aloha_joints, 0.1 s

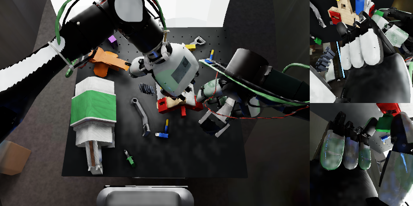R joints -6 -70 59 -24 -93 75, 415 -112 89, 54 55 -64, 2 75 66, 24, tips 40 95 68, 43 49 76, 23 76 1, 39 72 -12, 53 71 -25. L joints -4 -92 91 144 -79 -35, 435 28 149, -18 51 -84, -34 -83 -43, 65, tips 31 -118 78, 35 -30 88, 15 -76 10, 30 -76 -4, 44 -76 -15. Camera 144 0 700, 39 3 -92, 2 -100 -3
[-0.077, -1.605, 1.591, 2.521, -1.380, -0.605, 0.69, 0.031, -0.118, 0.078, 0.035, -0.030, 0.088, 0.015, -0.076, 0.010, 0.030, -0.076, -0.004, 0.044, -0.076, -0.015, -0.109, -1.229, 1.034, -0.416, -1.622, 1.309, 0.25, 0.040, 0.095, 0.068, 0.043, 0.049, 0.076, 0.023, 0.076, 0.001, 0.039, 0.072, -0.012, 0.053, 0.071, -0.025]

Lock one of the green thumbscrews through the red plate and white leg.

[-0.077, -1.605, 1.591, 2.521, -1.380, -0.605, 0.75, 0.031, -0.117, 0.078, 0.035, -0.030, 0.088, 0.015, -0.076, 0.010, 0.030, -0.076, -0.004, 0.044, -0.076, -0.015, -0.133, -1.183, 0.966, -0.489, -1.537, 1.293, 0.08, 0.040, 0.096, 0.068, 0.043, 0.048, 0.076, 0.023, 0.076, 0.001, 0.039, 0.072, -0.012, 0.053, 0.071, -0.025]
